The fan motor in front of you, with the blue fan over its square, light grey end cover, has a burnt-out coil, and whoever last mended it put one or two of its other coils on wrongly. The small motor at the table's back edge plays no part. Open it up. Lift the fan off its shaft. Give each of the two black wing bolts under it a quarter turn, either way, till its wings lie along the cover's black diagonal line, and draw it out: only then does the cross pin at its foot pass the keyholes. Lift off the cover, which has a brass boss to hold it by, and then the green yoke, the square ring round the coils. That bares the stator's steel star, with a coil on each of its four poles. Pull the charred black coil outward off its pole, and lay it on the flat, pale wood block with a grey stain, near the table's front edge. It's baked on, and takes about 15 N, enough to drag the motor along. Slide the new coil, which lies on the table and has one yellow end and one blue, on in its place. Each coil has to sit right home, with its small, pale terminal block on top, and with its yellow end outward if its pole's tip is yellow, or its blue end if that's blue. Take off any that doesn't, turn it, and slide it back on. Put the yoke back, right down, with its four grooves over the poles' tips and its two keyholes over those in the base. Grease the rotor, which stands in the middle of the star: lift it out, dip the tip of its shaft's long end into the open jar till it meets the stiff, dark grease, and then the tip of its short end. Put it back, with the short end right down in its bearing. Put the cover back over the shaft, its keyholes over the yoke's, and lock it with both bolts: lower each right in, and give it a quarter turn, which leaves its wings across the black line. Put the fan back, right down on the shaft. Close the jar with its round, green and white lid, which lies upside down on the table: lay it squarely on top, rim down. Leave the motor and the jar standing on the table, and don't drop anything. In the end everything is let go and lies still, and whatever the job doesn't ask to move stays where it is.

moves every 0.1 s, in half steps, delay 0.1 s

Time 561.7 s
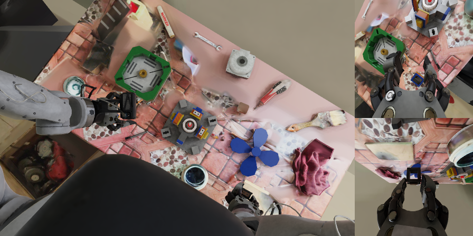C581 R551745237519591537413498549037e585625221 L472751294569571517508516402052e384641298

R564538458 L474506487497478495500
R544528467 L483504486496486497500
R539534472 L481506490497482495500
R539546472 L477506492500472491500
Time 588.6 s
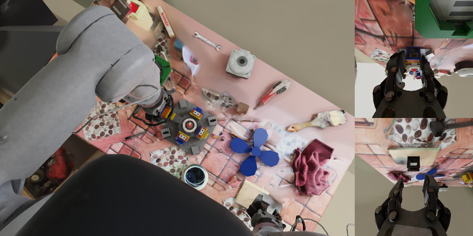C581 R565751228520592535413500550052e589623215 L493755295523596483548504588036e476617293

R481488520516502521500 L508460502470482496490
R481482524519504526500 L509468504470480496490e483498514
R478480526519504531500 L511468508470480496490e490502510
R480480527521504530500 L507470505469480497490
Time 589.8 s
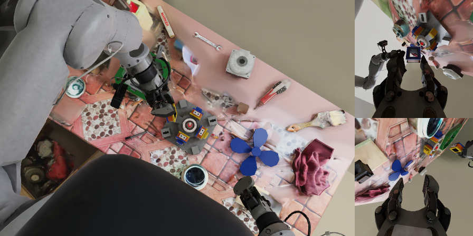C581 R547739246469562572441428536052e597627198 L499736292547563438513565575036e455623306

R474484528522504531500 L534488491467478493490
R475484530522504531500 L544482492463474491490
R477484529522504531500 L544482492463474491490e393594504
R477484529521504530500 L538488490464476492490
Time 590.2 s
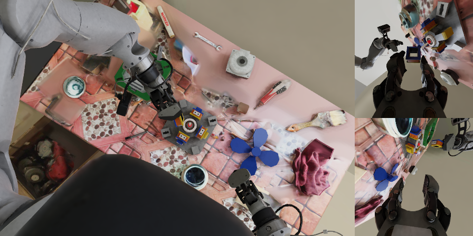C581 R542734253458540582462411524052e598636194 L504734289558545432504581558036e434637312

R474486528519504531500 L535490490465476494490
R472484529520504532500e495564471 L533492489465478494490
R472484529522504531500e493568467 L530494488466478496490
R478484530521506530500 L530494488466478496490
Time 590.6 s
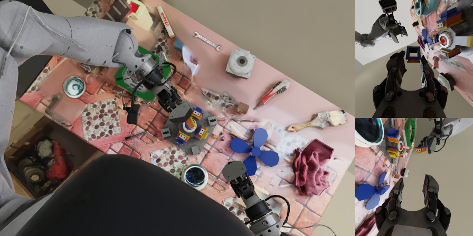C581 R536729259453516587484402509052e597648191 L512732287570526434499593536036e426650309

R475488530518504529500 L529494486468480495490e487554477
R470492537513502520500e485558476 L526492488470482496490e483550477
R480498538506504511500 L518492492476486497490
R484498534503502505500 L512494498482488496490
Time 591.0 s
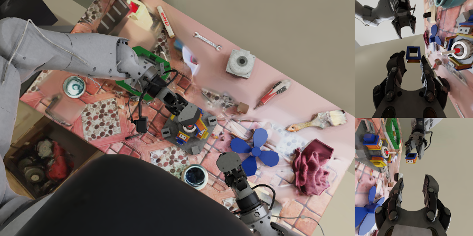C581 R532728266454501589499400501052e594659188 L516730285578510439499599515036e423659306

R482496526505500504500e491522496 L510496497487492498490
R484496520e493522483 L509496495488494500490e477528483
R493500517 L508494498490494499490e473530480
R497500515 L505492502491492496490
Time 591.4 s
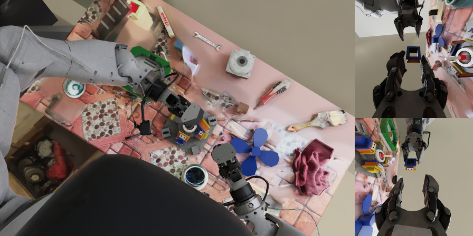C581 R529727270454499589501400499052e593662188 L518729284582504442499600506036e421663303

R494500515 L504494500492494498490
R490500515e497514481 L505494497493496499490
R490500515e495518475 L504496495493496499490e482520485
R500500512 L505496497493496499490e480522481
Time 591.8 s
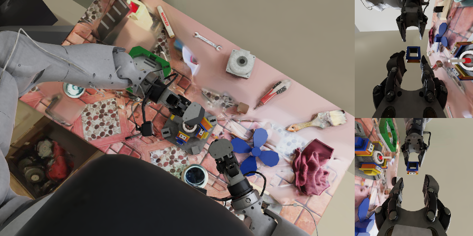C581 R527727273454499589500400499052e592664188 L519728284583502445499600502036e419665302

R501500506 L503496501495496498490
hold
hold
hold
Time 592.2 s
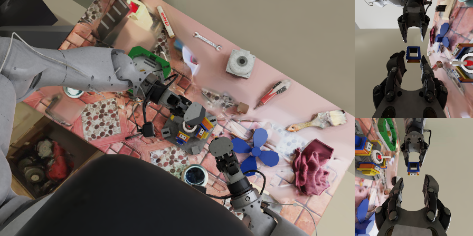C581 R527727274454499589500400499052e591665187 L520728284584500446500600500036e417668300

R493500513
R489502522499502503500
R487502523
R489502513501502502500e490520485
R492502511e492522477
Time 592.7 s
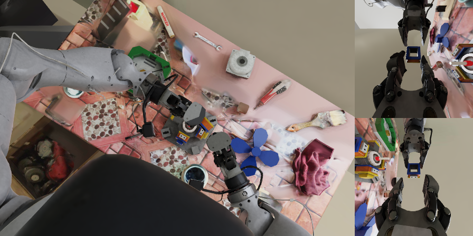C581 R524727278455498589501400499052e590667188 L520727284584500446500600499036e417668300

R499502510
R498502513
R493500513
R492498514e492512490
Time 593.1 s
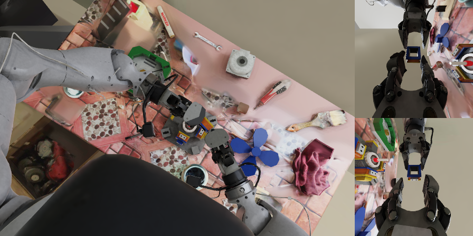C581 R524728280456498590502400499052e589670186 L520727284584500446500600499036e417668300

R496500509e493514483
R502500504500502500460
R502502499499500498460
R502500499500500500460
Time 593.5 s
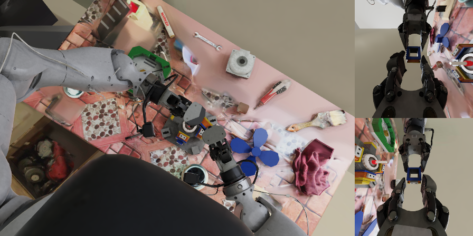C581 R523728281455498590502400499036e588671185 L520728284584500446500600499036e417668300

R502500499500500500465
R502500499500500500465
R502500499500500500465
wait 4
L500500500500500500519
L500500500500500500519
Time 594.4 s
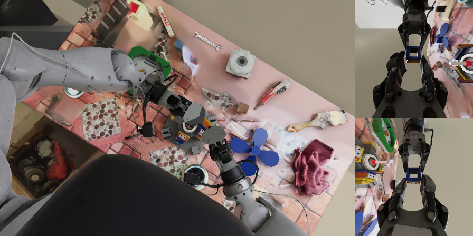C581 R523727281455498589502400499036e588671185 L520728284584500446500600499037e417668300

L500500500500500500516
hold
hold
hold
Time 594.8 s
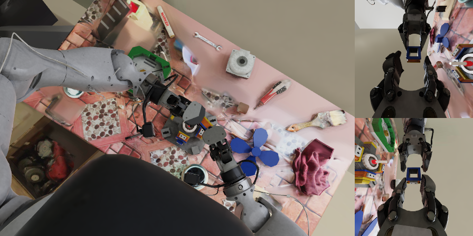C581 R523728281455498590502400499036e588671185 L520727284584500446500600499053e416667300

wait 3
L480500513
L457500526
R502502487498498496490 L443504538
R506504474499496494490 L439506543e460506485
R510506467498496492490e506496460 L439504543e460510481
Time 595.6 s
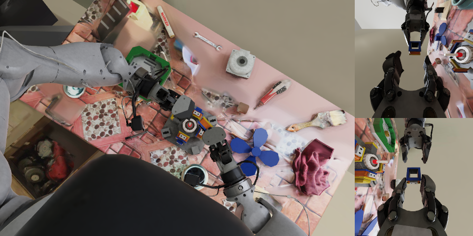C581 R523728279454499589500400499036e589670184 L510727289583499445500600499053e412667299

R495512478497490481490e508494468 L447504540
R482514487495484473490 L453504535
R474512494494482469490 L474502519
R475510496496480468490 L490504508
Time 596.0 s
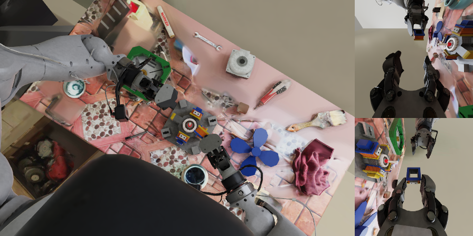C581 R520731276446512583481402502036e591668181 L501727296584500446500600499053e407668297

R474510494495480471490 Le493512488
R475512496494480469490 Le492514486
R471512493496480468490
R469510494496480468490
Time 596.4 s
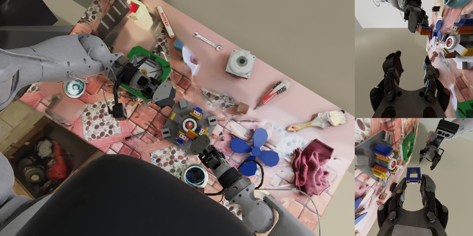C581 R515735274440529574458409502036e592664183 L501727296584499446500600499053e406669296

R467510493495478471490
R468508495495478471490
R469510494494478469490
R465510494494478469490 Le493512488
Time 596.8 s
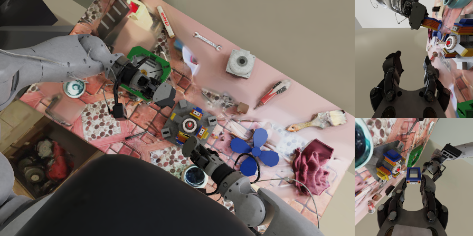C581 R509739272439547563438421499036e593661189 L501727296584500446500600499053e406669295

R466510496495478471490 Le492514486
R465510494495478471490 L502498504
R467510493496478468490
R464510492496478468490
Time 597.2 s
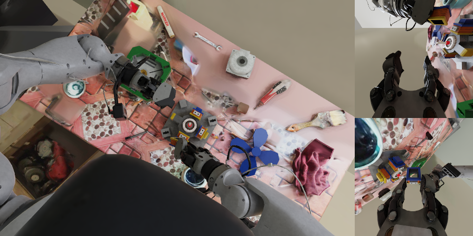C581 R504743271444564552422438492036e592658198 L501727296584500446500600499053e405671294

R465510494495478471490
R465512494495476471490e472470582
R468514495494478469490e465466590
R469516494496476468490 Le495508491
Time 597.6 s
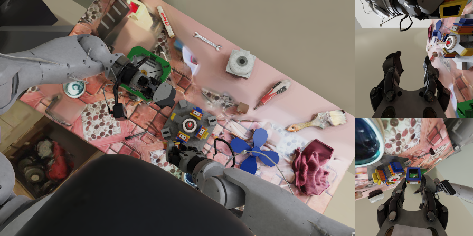C581 R498746269453578541412456483036e587654212 L501727296584500446500600499053e405671294

R468518495496476468490 Le494510489
R470520496496478468490
R468518495494478469490e432472580
R469518494494476469490e422466579
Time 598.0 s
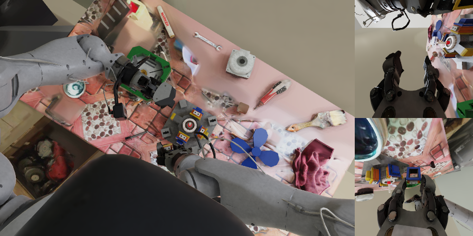C581 R493751267467589531407476471036e576650227 L501727296584500446500600499053e405672293

R471518498495474466490
R473520497495478466490
R476530497497482474490
R478540498498484480490
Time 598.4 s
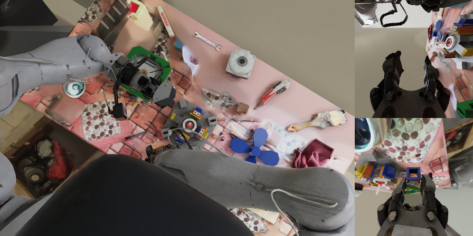C581 R488755267484596524410495458036e561646238 L501727296584500446500600499053e405672293

R490542499499492489490e450510521
R494538497e471514509 Le497508490
R501522497501498497517 Le497508490
R499508498499500498517
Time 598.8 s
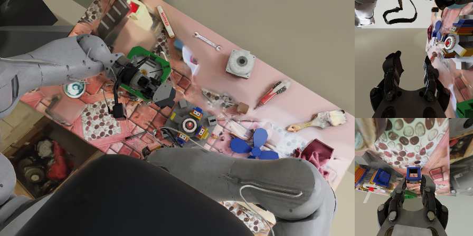C581 R487762266488597522411499455037e554648242 L501727296584500446500600499053e405673292

R497500499500500500515
hold
hold
hold
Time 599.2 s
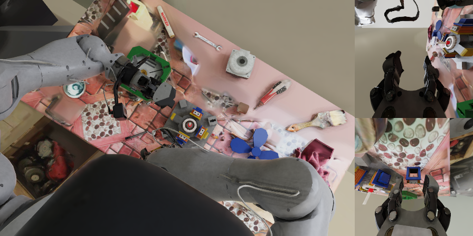C581 R487762266488597522411499455052e554647241 L501727296584500446500600499053e404673292

hold
R500474500
R502446499
R527442495497514504500
R552456487493526508500
R543478490497518506500
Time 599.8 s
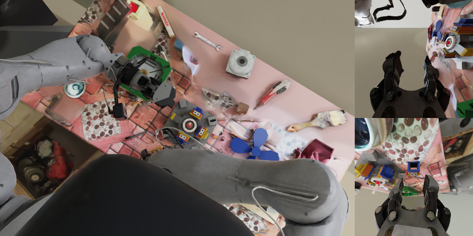C581 R491753264487597520408495462052e560643239 L501727296584500446500600499053e404673292

R545482491497520506500
R556480481494528510500e559482466
R551486488495524507500e545478473
R554486486494522506500
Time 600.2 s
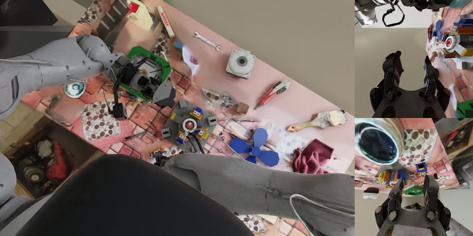C581 R500750261485597520403489477052e572641233 L501727296584500446500600499053e404673292

R560482481493528508500
R550486486495522507500
R551486488495524507500
R561482482493530508500e547474449 Le497508490
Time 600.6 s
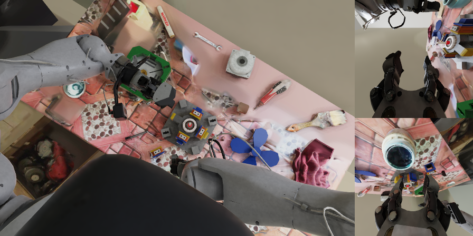C581 R510747257482597517402483494052e581638225 L501727296584500446500600499053e404673291

R551486488497524506500e534472463 Le497508490
R554486486496522505500
R561482478493528508500
R553486485494524506500
